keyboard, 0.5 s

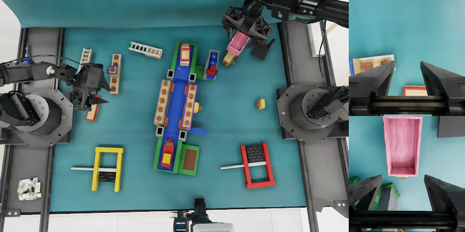R 225 688 412, 0 100 -1, 84 0 -54, 62. L -236 727 226, 49 87 -6, -15 1 -99, 37. Camera 800, 0 98 21, 100 0 0

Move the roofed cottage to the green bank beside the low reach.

R> d1 r24 w4 x1 L> x1
